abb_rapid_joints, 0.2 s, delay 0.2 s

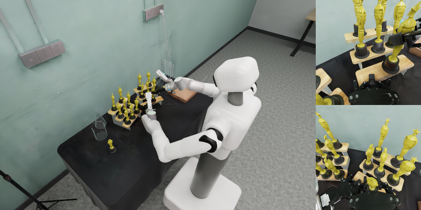R joints 39 28 -42 -95 66 45 -37, 609 -108 185, 82 21 -54, 25 -97 0, 29. L joints -41 12 53 -60 -38 13 -4, 627 -50 71, 71 -60 -37, -64 -77 0, 0. Camera -118 752 1115, 45 -57 -69, -78 -62 0
T_ROB_R: MoveAbsJ [38.8,28.0,-41.6,-95.4,66.1,45.2,-37.3], vmax, fine, tool0;
T_ROB_R: g_MoveTo 28.5;
T_ROB_L: MoveAbsJ [-40.6,12.3,53.3,-60.5,-38.2,13.4,-4.5], vmax, fine, tool0;
T_ROB_L: g_MoveTo 0.0;

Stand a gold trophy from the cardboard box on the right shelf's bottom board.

T_ROB_R: MoveAbsJ [39.1,27.5,-42.3,-93.9,65.3,44.2,-36.5], vmax, fine, tool0;
T_ROB_R: g_MoveTo 0.0;
